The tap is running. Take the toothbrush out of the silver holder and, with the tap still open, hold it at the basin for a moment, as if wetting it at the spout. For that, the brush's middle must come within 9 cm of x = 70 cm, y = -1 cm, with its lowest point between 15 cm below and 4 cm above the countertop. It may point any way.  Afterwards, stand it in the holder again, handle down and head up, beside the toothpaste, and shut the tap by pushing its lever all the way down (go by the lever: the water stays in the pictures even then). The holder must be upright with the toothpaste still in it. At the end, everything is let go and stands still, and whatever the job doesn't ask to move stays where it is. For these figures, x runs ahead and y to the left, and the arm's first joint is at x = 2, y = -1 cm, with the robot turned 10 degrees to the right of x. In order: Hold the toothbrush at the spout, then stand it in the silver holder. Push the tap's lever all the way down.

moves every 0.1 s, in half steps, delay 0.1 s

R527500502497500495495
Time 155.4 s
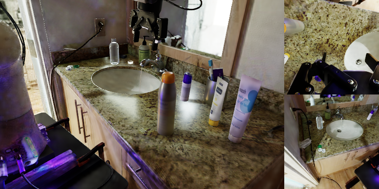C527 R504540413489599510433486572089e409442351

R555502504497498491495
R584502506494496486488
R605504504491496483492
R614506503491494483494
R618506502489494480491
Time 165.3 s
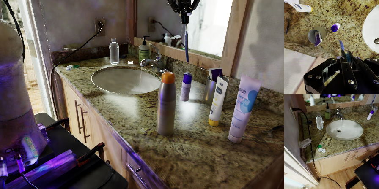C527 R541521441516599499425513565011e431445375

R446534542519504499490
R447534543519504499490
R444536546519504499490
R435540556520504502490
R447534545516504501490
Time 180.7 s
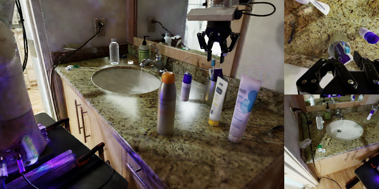C527 R567548416512599505425506566043e447453381

R449424558498504501494
R445464573
R456490558495504503500
R456500556495506503500
R456502556496506501500
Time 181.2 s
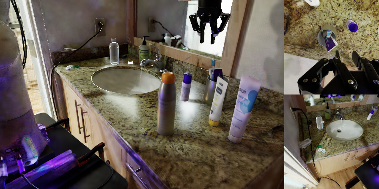C527 R561536428513599509425504566037e442450379

R454502563496506499500
R462500551496506499500
R462500556497506497492
R462500557497506497492
R458500569497506495494
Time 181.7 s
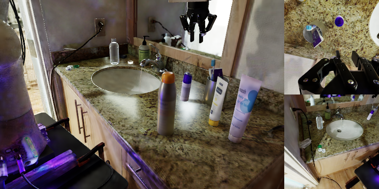C527 R554538441512599509425503566031e441450382

R466500552497506495500
R466500557497506495500
R466502559497506495500
R462502570497506495500
R471502554497506497500
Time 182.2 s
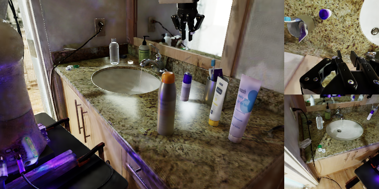C527 R548538454513599511426503567028e439450384

R472504558497506495492
R475506563497506495492
R472506573497506495494
R478504560495506494500
R480502565495506494500
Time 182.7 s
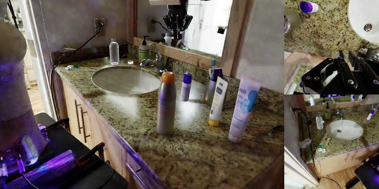C527 R540539467514598513426502567020e438450387

R481502570495506494500
R478502581497506495500
R485502564497506495500
R486502569498506493492
R485502571498506493492
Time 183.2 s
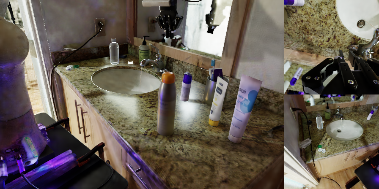C527 R534541480515598514426502567019e438452392

R480502582498506493494
R484500566495506494500
R483502570495506494496
R482502574498506493500
R477502583498506493500
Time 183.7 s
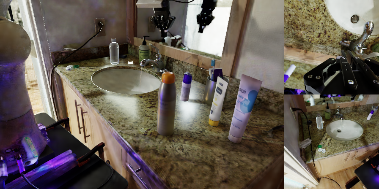C527 R528541493516598515426502568009e438454397

R484502566497506495500
R485502571498506493495
R484504575498508493495
R479504584498508493500
R484504566498506493500
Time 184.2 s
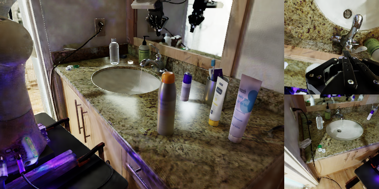C527 R522542506517597517427502568003e438458403

R484514568495506494500
R486522569495506494500
R492520556495506494490
R494542548495506494498
R497560539495506494498
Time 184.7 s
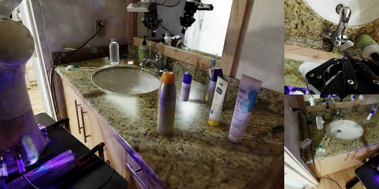C527 R517546518518597517427501568001e438463409

R502550528495506494500
R502550515495506494500
R500544506497504495500
R495540494497504495500
R489540482497504495500
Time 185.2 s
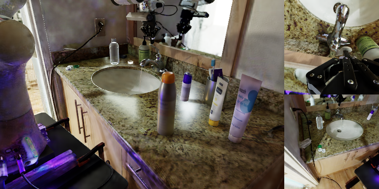C527 R517556522519597517427502569001e439467413

R485532479495504496500
R481534471494504498500
R478532468494504498500
R477532466494504498500
R478526468494504498500
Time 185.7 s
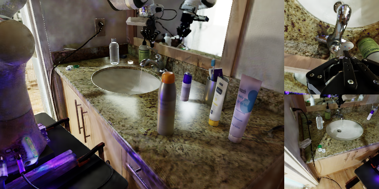C527 R516561521520596518427502569001e439467414

R478522470494504498500
R480522471494504498500
R479522473494504498500
R479524473494504498500
R481526473494504498500
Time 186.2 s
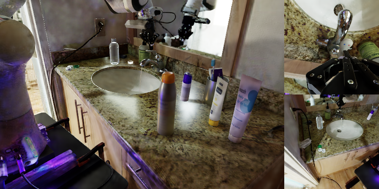C527 R515564519520596518427502569001e439466413

R482522476494504498500
R484516478494504498500
R485514481494504498500
R485514481492504498500
R485514481492504498500
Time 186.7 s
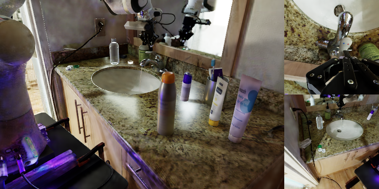C527 R514565518520596519427502569001e438465412

R485514481492506500500
R485514481494504500500
R487514481494504500500
R487514481494504500500
R488494484494504500500
